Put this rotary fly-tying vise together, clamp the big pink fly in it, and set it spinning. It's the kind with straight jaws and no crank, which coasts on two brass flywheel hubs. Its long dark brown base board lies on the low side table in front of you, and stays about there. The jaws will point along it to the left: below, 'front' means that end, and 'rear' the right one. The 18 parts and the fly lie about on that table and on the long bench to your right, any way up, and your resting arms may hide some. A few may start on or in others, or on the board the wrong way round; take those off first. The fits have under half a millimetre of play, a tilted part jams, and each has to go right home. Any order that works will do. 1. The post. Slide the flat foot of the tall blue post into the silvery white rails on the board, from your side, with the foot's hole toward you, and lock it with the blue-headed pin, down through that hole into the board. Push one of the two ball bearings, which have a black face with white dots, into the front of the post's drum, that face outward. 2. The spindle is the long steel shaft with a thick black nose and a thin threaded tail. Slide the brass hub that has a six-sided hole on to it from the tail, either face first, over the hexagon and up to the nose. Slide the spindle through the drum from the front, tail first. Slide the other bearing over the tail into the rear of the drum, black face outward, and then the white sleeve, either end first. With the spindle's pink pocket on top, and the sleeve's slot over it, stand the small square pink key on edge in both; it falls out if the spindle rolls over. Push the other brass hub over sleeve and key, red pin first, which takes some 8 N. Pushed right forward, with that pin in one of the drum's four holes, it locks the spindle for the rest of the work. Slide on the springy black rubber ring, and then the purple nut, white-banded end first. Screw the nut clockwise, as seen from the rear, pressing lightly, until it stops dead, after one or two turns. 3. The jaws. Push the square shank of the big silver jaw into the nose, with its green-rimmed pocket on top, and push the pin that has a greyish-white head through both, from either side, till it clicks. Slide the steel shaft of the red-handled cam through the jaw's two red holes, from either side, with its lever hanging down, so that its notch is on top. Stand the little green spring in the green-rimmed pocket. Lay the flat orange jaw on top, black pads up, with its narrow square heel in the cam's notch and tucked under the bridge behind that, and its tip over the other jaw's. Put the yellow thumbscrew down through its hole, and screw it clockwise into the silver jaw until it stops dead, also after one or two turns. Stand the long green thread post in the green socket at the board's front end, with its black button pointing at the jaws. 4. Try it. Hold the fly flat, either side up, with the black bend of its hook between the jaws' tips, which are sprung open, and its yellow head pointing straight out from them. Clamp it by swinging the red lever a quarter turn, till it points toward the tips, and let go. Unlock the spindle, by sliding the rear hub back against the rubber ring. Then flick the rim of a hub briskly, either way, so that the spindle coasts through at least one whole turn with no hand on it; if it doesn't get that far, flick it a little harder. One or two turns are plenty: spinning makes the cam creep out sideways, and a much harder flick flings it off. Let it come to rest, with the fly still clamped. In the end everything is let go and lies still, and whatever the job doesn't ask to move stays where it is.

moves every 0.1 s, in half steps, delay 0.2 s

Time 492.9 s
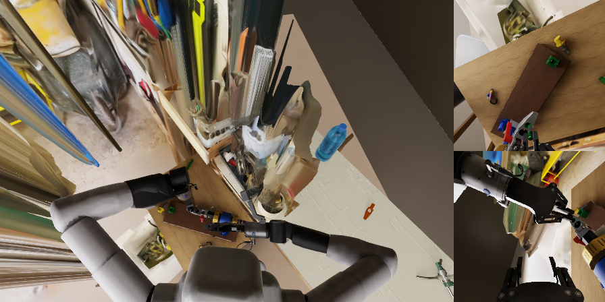C562 R482754306402519508520592533044e618716270 L468773329516599493476511596008e400673295

hold
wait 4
L500506496
L498510494
L498514492496500500494
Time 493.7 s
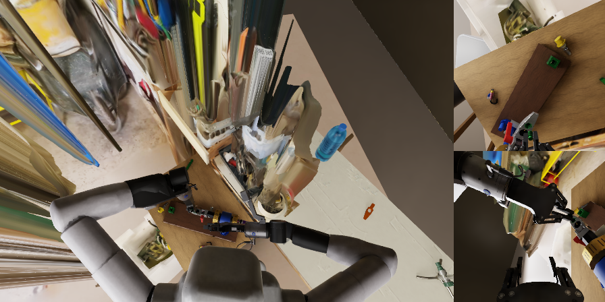C562 R482754306402519508520592533044e618716270 L468773329516599493476510596008e400672295

L496512494
L496508498
L498504500
hold
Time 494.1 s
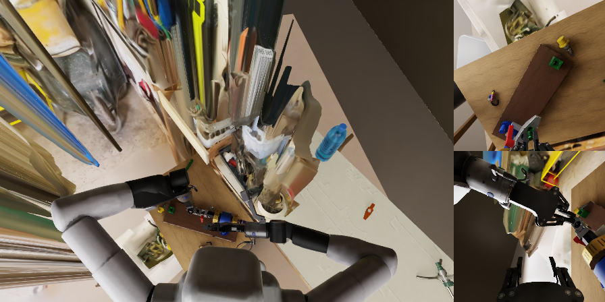C562 R482754306402519508520592533044e618716270 L468775328516598492476512596008e400673296

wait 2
L496502502
L496502502502498502494
hold
L500500496
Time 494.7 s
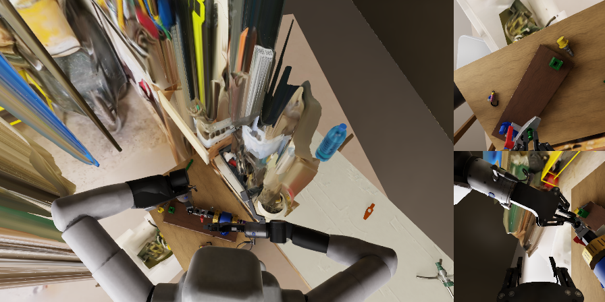C562 R482754306402519508520592533044e618716270 L467775328515599492476511596008e400673296

hold
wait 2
L500500498498500498494
L500502498
L500504500
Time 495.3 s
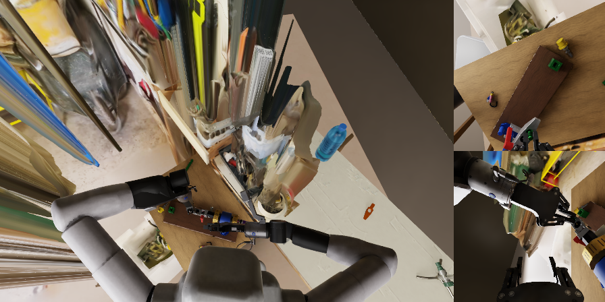C562 R482754306402519508520592533044e618716270 L467775328515599492475511596008e400673296

L498506500
L498506500
L498504500
hold
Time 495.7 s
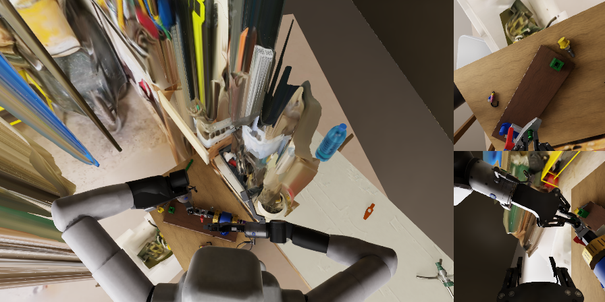C562 R482754306402519508520592533044e618716270 L467776327515598492475512596008e400673296

hold
hold
L500502500
L500504502
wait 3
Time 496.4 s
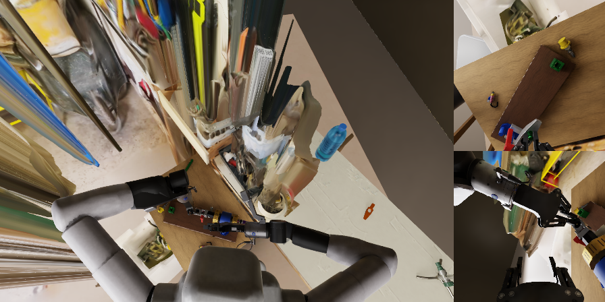C562 R482754306402519508520592533044e618716270 L467776327516598492475512596008e400674296

hold
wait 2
L500498500500500500514
L500498500500500500511
L500496500500500500508
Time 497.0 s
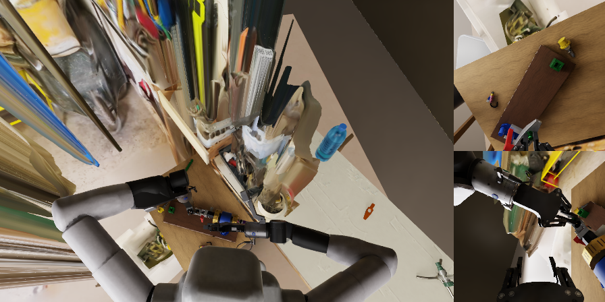C562 R482754306402519508520592533044e618716270 L467777328516598492475512596008e400674296

L498496500
hold
hold
hold
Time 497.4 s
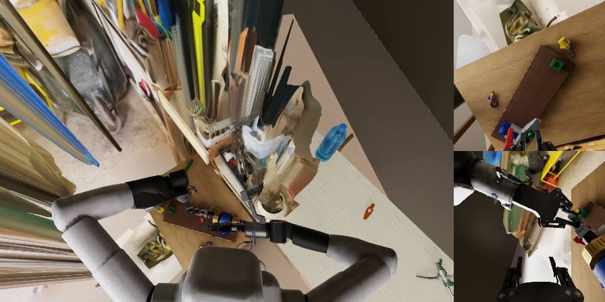C562 R482754306402519508520592533044e618716270 L467776328516598492475512596017e400673296

hold
R512498501500502496482 L500490498
R524496505500504494482 L502484498500498498500
R528494507500504494489 L504480498498498496500
R528494507500504494500 L506478498
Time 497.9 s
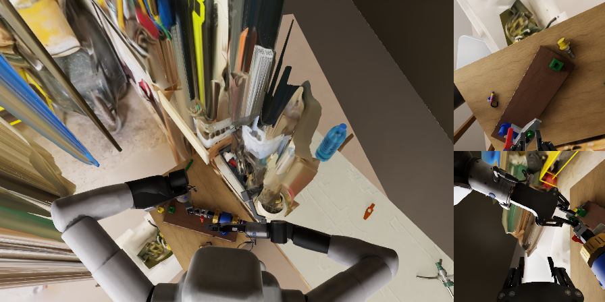C562 R483754306403520509522592532033e618715269 L467775328516598492475512596017e400673295

R530494506500504494500 L504478500498500496500
R530492508500504492500 L504478500
R530492508502506492500 L502478502500500496500
R528492507502506494500 L502478502
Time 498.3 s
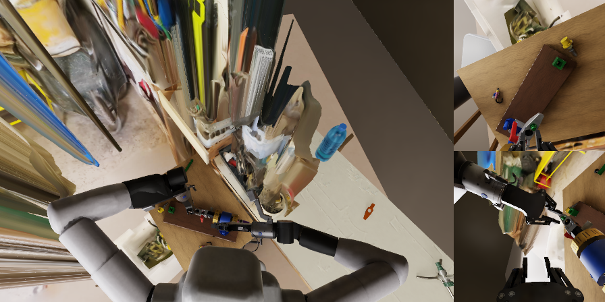C562 R489754307404525511527591530027e622712265 L467771326518598490475515596017e399672294

R528494507500504494500 L504482500496498494500
R528494507500504494500 L506486496494498492500
R530492508502504494500 L506490500494498492500
R530494506502504494500 L506490498494498492500
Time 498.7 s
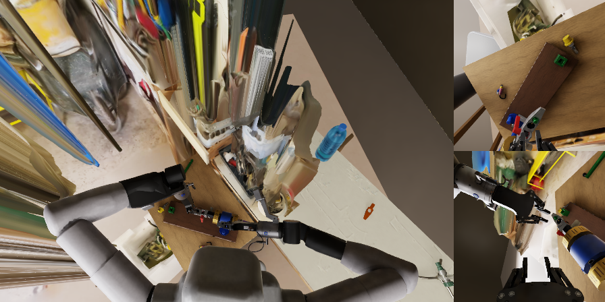C562 R495753308406530514533590529027e624708260 L468768326521597487475518595017e398670293

R530494508502506492500 L504490498494498492500
R530494506500504492500 L504488498494498492500
R528492507500504494500 L504488500496498492500
R528492509502506494500 L506488500496498492500
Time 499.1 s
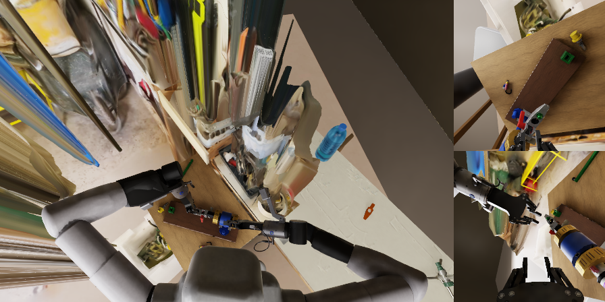C562 R501752309408534517538588528027e626704255 L469766325526595483476524594017e397671292

R528492507502504494500 L506490498494498492521
R530494506500504494500 L506490498494498492521e492514498
R530494508500504492500 L506490496494498492513e490516499
R530494506502504492500 L506490496494498492500
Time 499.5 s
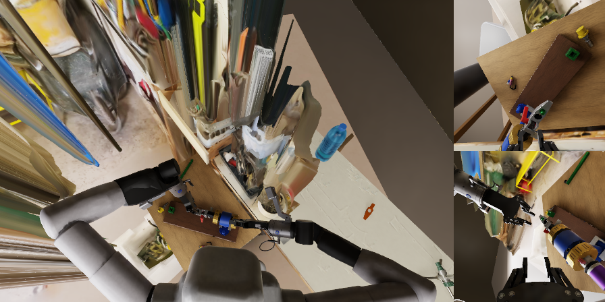C562 R507751310410538520543586527027e627701249 L470763324531593479476529593030e397671291

R528492507502504494500 L506492498494498492500
R530494506500506494500 L506492498494500492500
R530492506500506494500 L508490496494500492500
R528492507502504492500 L506490498494498492500
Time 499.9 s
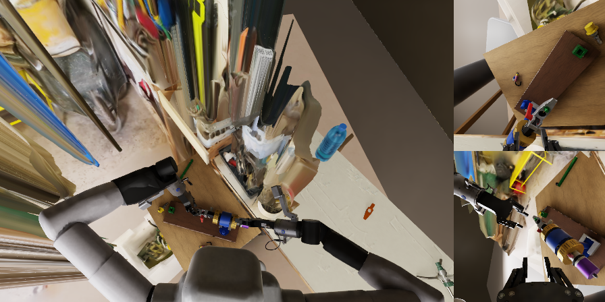C562 R512750311412543522548584525027e628699244 L471762323536590475477535591038e395673291

R528494507502504492500 L506490498492498492500
R528494507502504494500 L506492498492498492500
R530494506500504494500 L508492496494498492500e492516498
R530494508500506494500 L508492494494498492500e492518498
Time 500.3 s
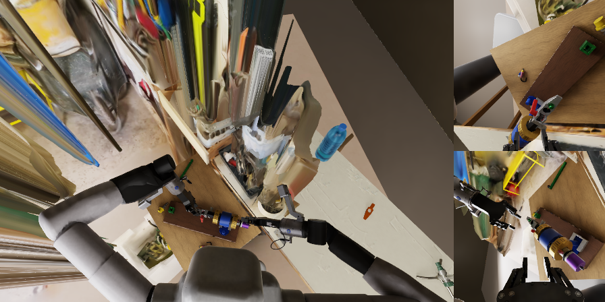C562 R518750312415547525553582523027e628697239 L472760322541587471478540589038e395674291

R530494508502506494500 L508490496494498490500
R530496506500504494500 L506490498494498490500
R530496506500504492500 L508490498494498492500
R531496510502506492500 L508490498494498492500
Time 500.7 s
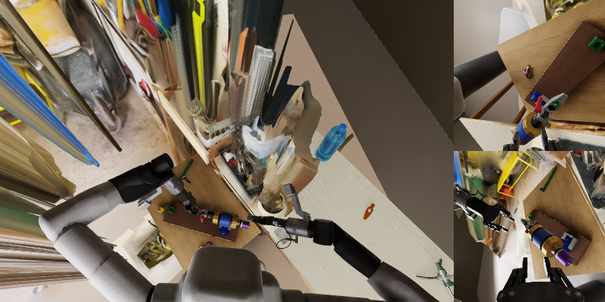C562 R524749313418551527557580521027e628695235 L473758321546583467480545587038e394676290

R530494508502506494500 L508490496494498492500
R530496504500504494500 L506490496494498492500
R530496506500504494500 L506490498494498490500
R530496508500506494500 L508490498492498490500
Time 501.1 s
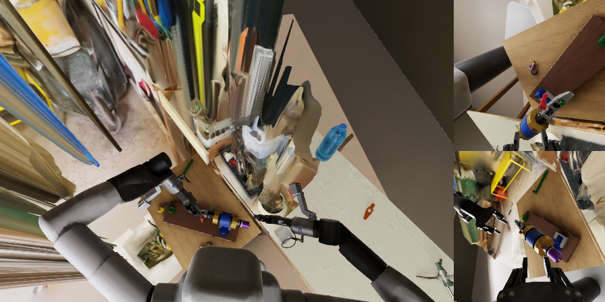C562 R530749314422555529561577519027e628693231 L474756320550579464481550584038e394677290

R532498508500506494500 L508490498492498492500
R532498508500504492500 L508490498494498492500
R532496508500504492500 L508490496494500490500
R530494508500506494500 L506492496494500490500
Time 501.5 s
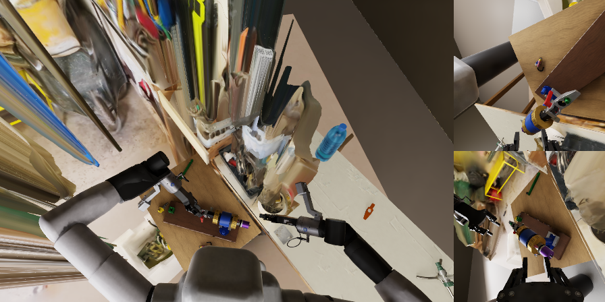C562 R536749315425559531565574516027e628692227 L475754320555574461483556581038e393678290

R530498508500506494500 L506492498494498492500
R530500508500504494500 L506490498494496492500
R530498508500504494500 L506490498494496492500
R532498508500506494500 L506492498494498492500
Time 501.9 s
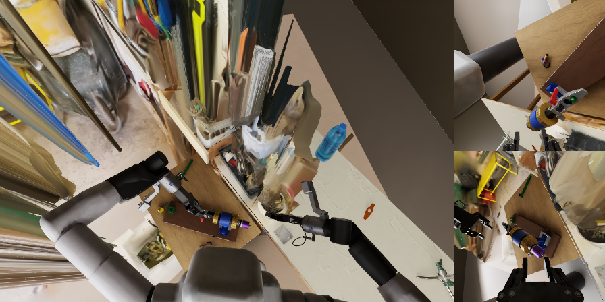C562 R542748316429562533569571514027e627692225 L477753319559569458486560579038e393679291

R532498506500506494500 L506492496494498490500
R532498506500506494500 L506490496494498490500
R530498508500506494500 L506490498494498492500
R530500508500504494500 L506490498494498492500
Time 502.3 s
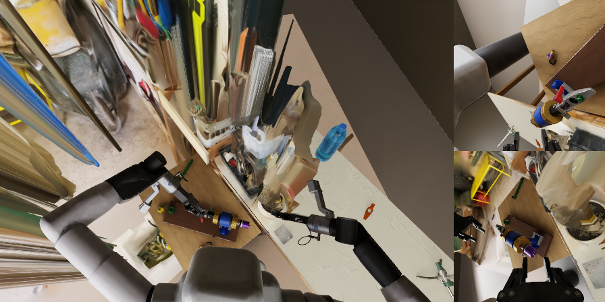C562 R548749317433566534572568511027e627691222 L477751318563564455489564576038e393680290

R530500506500504494500 L506492498494498492500
R532500506500506494500 L504492498494496492500
R530500506500506494500 L504492498494496492500
R530500508500506494500 L504492498494496490500
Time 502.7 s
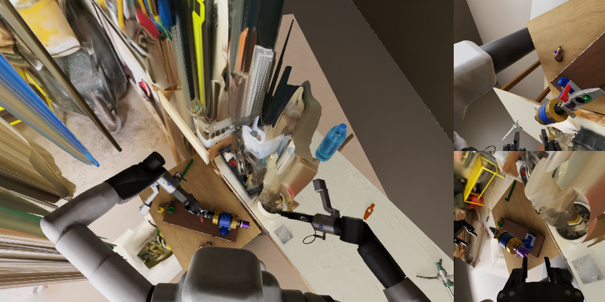C562 R554749318437569536575565508027e626691221 L478749317567558453491568573038e392681290

R530500508500504494500 L506492498494498490500
R532500506500504494500 L504492498492498492500
R532500506500506492500 L506490498492496492500
R532500506500506492500 L506492498494496492500
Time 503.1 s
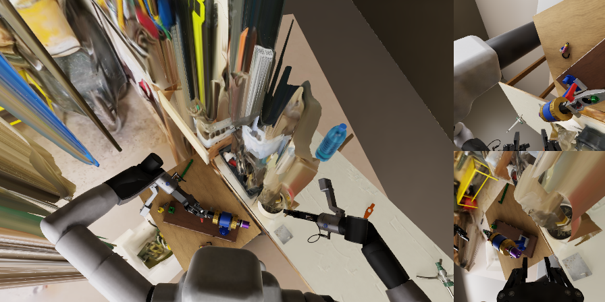C562 R560749319441571537578562505027e626690219 L479748316571552452494572569038e392683290

R530500506500504494500 L504492498494496492500
R530502508500506496500 L504492498494496492500
R530504508500506494500 L504494498494496492500
R532504506498506494500 L504494498494498490500
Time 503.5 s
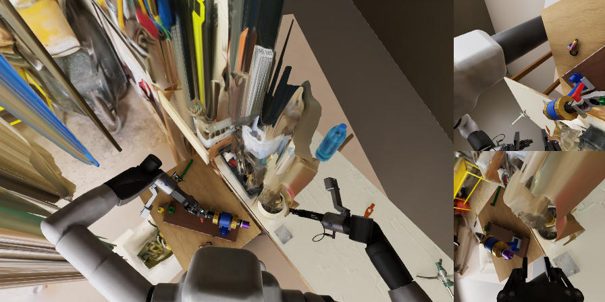C562 R566750320445574539581559502027e625690218 L480746315574546451495576565038e391684290

R532502504498504494500 L504492500494496490500
R532504504498506494500 L504492500494496492500
R530504506500506494500e498486498 L502494498494496492500
R528504507500504494500e498484500 L502494498494496492500
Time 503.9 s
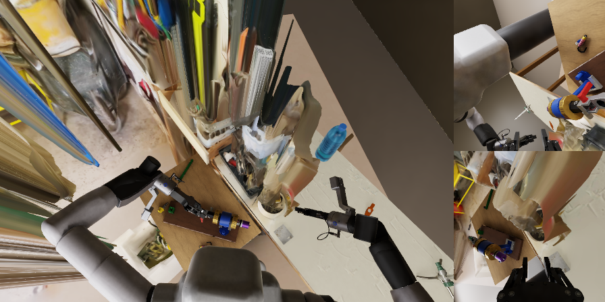C562 R572751321450577540583555498027e625689218 L480745315577540451499579562038e391685289

R532508502498506494500 L502494500494496492500
R532508502496506494500 L502494500494496492500
R532506504498506494500 L502494498494496492500
R528506507498504496500 L502494498494496492500
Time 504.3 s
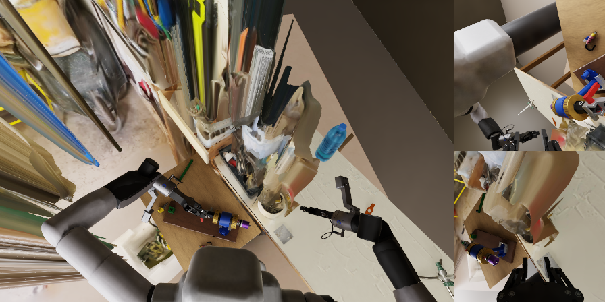C562 R578752322454579541585552494027e625688217 L481744314580534451501581558038e390687289

R528506505498504494500 L502494500494494492500
R530506504498506494500 L502494500494494492500
R528506505498504494500 L502494498496496492500
R528508505498504496500 L504494498496496492500
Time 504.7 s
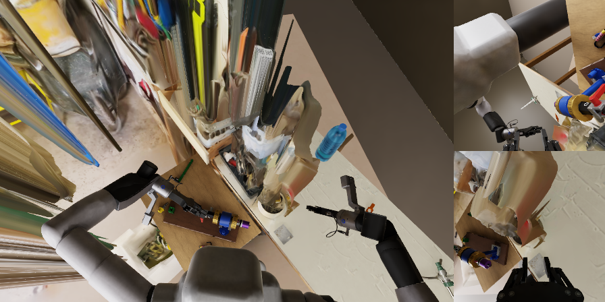C562 R584753323459581541587548490027e625687218 L481743314583528452503584554038e389688288

R528508507498504496500 L502494498494496492500
R528508505498506494500 L502494496494496492500
R528508505498506494500e500488504 L502496498494494492500
R526506505498504496500 L502496498494494492500
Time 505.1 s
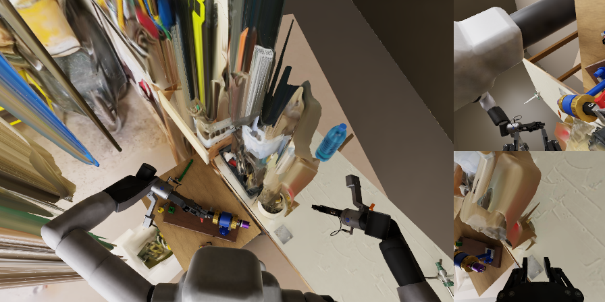C562 R590754324463583541588545487027e625687218 L481742313586522454506586551038e389690287

R530510502498504494500 L502496498494496492500
R530510504498506494500 L500496498494496492500
R528508507498506496500 L500496498494496492500
R526508507498504496500 L500496498494494492500
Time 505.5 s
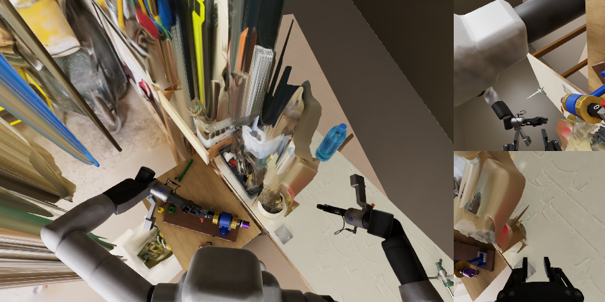C562 R596756325468585541589542483027e625686219 L481741313588515456509587548038e388691286

R526510505498504496500 L500498498494494492500
R526510505498504496500 L500498498494494494500
R528510505498506496500 L500498498492494494500
R528510505498506494500 L500498498492494492500
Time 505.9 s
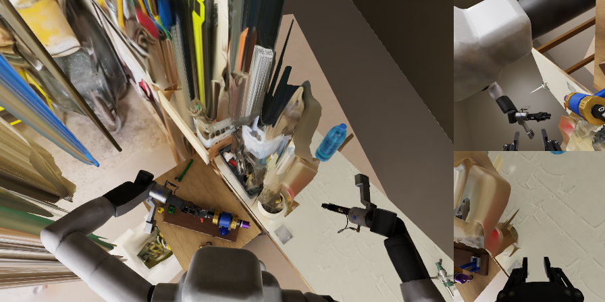C562 R601757326472587541590539479027e625686220 L481741313590509458512589545038e387693285

R528512505498504494500 L500500496494496492500
R526512505498504496500 L500500496494496494500e493520488
R526510505498504496500 L500498498494494494500e491520486
R526512503496504496500 L500498500494494492500
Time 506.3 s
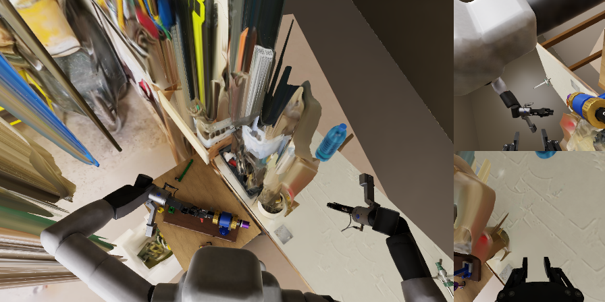C562 R607759327477588541590535476027e626686221 L481740312592503461514590541038e386694284

R526512503496506496500e503492510 L500498500494494492500
R526512505498506496500e501492510 L498498500494494492500
R528514503498504496500 L498498500494494494500
R528514503498504496500 L498498498494494494500
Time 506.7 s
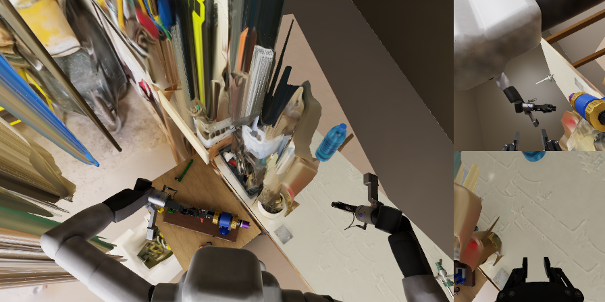C562 R613761328481590540590532472027e626686222 L481740312594498465517591538038e385697282

R526512505496506496500 L498500498494494492500
R526514505496506496500 L498502498494494492500
R524512507498504496500 L498500498494494494500e493516484
R526510505498504496500 L498498498494494494500e491516482
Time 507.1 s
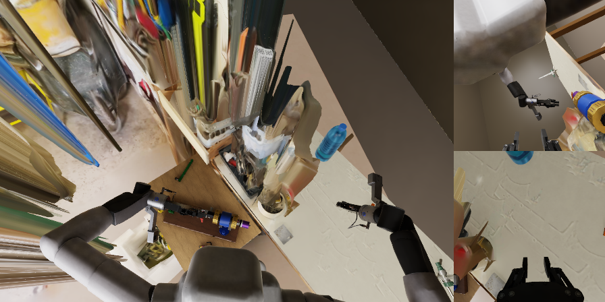C562 R619763328485591539590529468027e626686224 L480740312595492469519592535038e384698281

R526512505498504496500 L498500498494492494500
R526514505498504496500 L498500500494492494500
R524514503498504498500 L496500500494494494500
R526516503496506496500 L496502500494494494500
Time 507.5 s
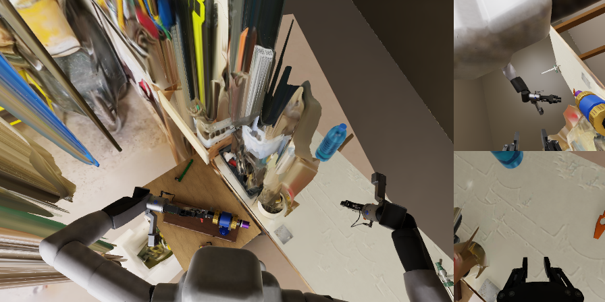C562 R624765329489592538590526465027e627687226 L480740312596487474521592532038e383700279

R526516503496506496500 L496502498494492494500
R522514505498504498500 L496502498494492494500
R526512505498504496500 L498502498494494494500
R524514505496504496500 L498502500494494494500
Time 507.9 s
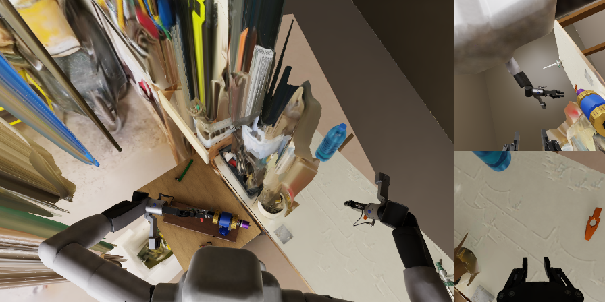C562 R630768330493593537589523461027e627689228 L479740312596482479524593530038e383702277

R524516505496504498500 L496502500494494494500e495516484
R524514505498506498500 L494502498494492494500e493516482
R526514505498506496500 L494504500494492494500
R524516503498504496500 L496504500494492494500
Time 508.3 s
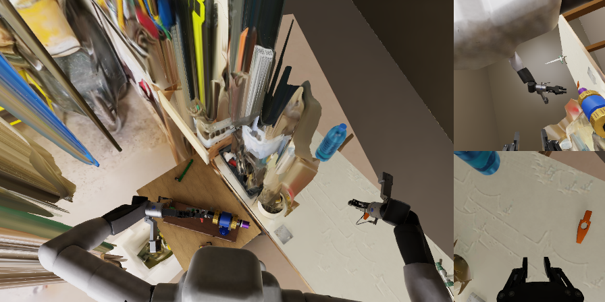C562 R635770331496593535588520457027e628690230 L478740312596478484526593527038e382703275

R524516503498504496500 L496502500494492494500
R526516505496506498500 L494504498494492494500
R526516505496506498500 L494504500494492494500
R524516505498504496500 L496504500494494494500
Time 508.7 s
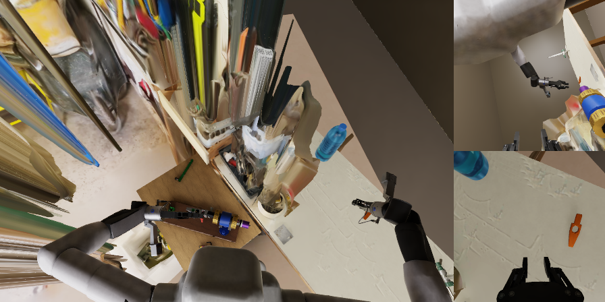C562 R640772332500594534587517454027e628691232 L477741312596474490528593525038e381704273

R524514505498504496500 L494504500494492496500
R524516505498506498500 L494506500494492496500e495512482
R524516503496506496500 L492506500494492496500e495514482
R526516503496504496500 L492506500496492496500
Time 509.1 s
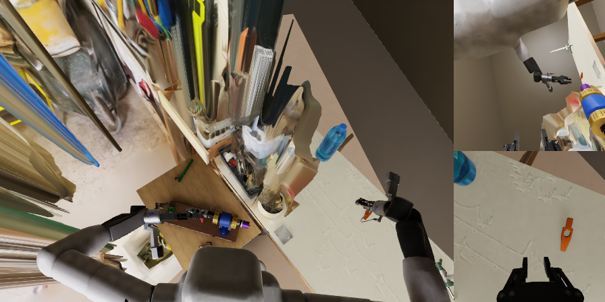C562 R646775333503594533586514450027e628693235 L476741312595470496530593523038e381705272

R524516505498504498500 L492506502496490496500
R524516505498506498500 L494504502494492494500
R524516505498504496500 L494506500494492494500
R524516505498504496500 L494506500494492496500
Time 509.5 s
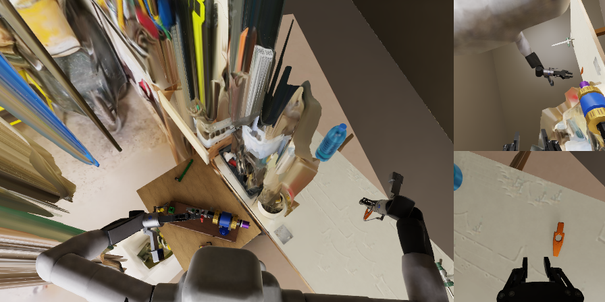C562 R651778333506595531584511447027e629695238 L474743313595468502531593522038e380707269

R524516503496504498500 L492506500494492496500
R524516503496506496500 L490508503496492496500
R524514505498506496500 L490508501496492496500
R522514507498504498500 L490508504494490496500
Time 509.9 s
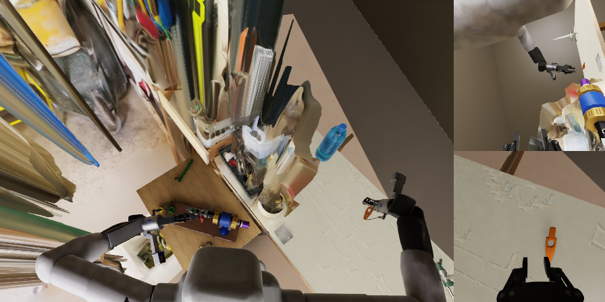C562 R657781334510595528583508444027e628697241 L473744313593465508532592520038e380707268

R524516505498504498500 L490508504494490496500
R524514507498504498500 L492508502496490496500
R524514507498506496500 L490506503496490496500
R522512507498506496500 L490506503494492496500
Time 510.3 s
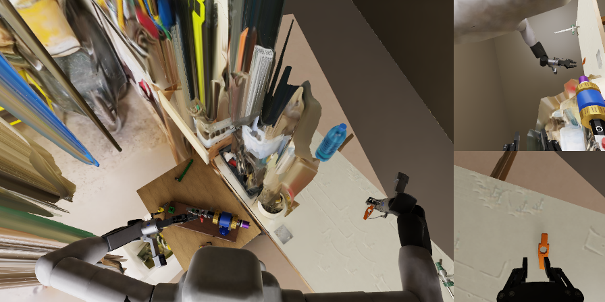C562 R662783334513596526581505441027e628699244 L471746314592464516533592519038e379709267

R512508505 L494502502496496498500
R510512505 L494504502496494498500
R510516505 L490506503496490496500
R510518505498502500500 L488510503494488496500
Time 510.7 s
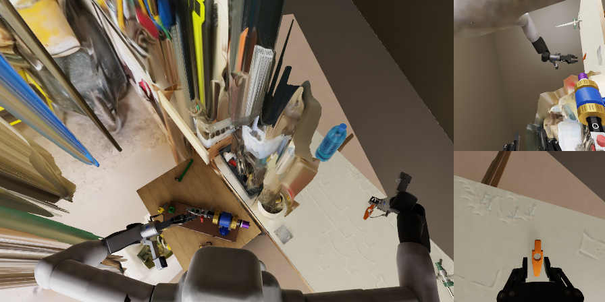C562 R666785335516596525579503439027e628702247 L470747314590463521534592518038e379710265

R508518504 L490508503494490496500
R506516504 L492506502496492498500
R506514504500502498500 L492506502496492498500
R506514504 L492506502496492496500
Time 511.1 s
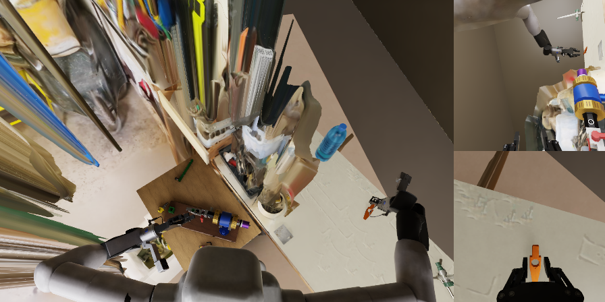C562 R668788336516596524578502438027e627703249 L468748314588462528534592517038e379711263

R504514502 L492506502496494496500
R504512502 L494504502498494498500
R502508500 L492504502498494498500
R500504500 L492506502496494498500
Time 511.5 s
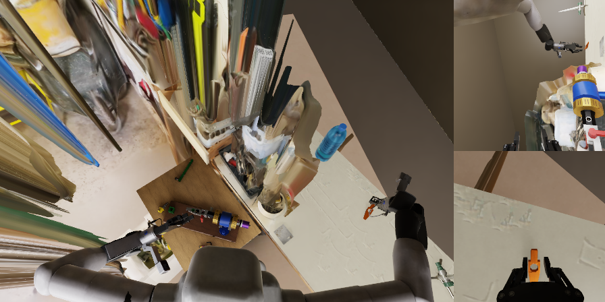C562 R670790337517596524578502437027e627704251 L466750315586461533535592517038e379712261

L492506502496492498500
L492506504496492498500
L492504502496494498500
L492504502498494498500
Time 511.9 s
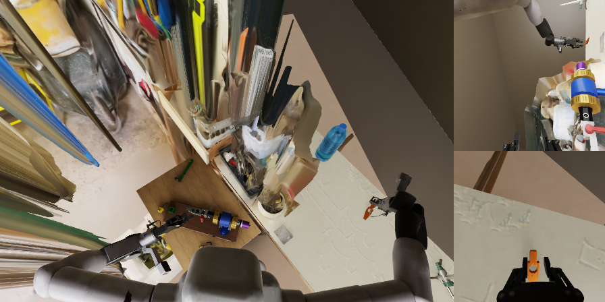C562 R670791337517596524578501437027e627705251 L465751315584461538535592516038e378712260

L492504502498494496500
L492506502496492496500
L494508502496494498500
L494506502496494498500
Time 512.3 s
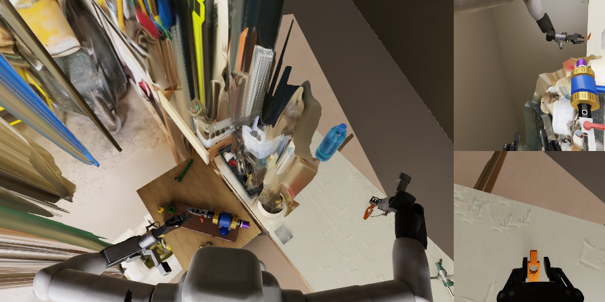C562 R670791337517596524578501437027e627705251 L463752316582460542536592516038e378713258

L494504504496494496500
L496504502498494498500
hold
hold
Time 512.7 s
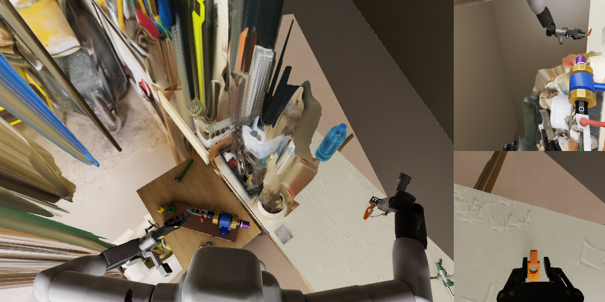C562 R670791337517596524578501437027e627705251 L462753316580461546536592515038e378714257

hold
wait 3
R498508502
R498514502
R498516502
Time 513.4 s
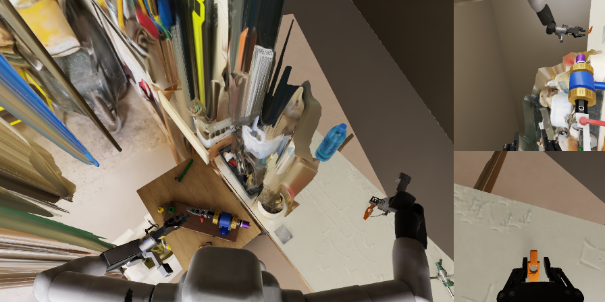C562 R670791337517596524578501437027e627705251 L462753316579461547537592516038e378714256

R500514502502500498500
R500512502
R500512500
R502508500
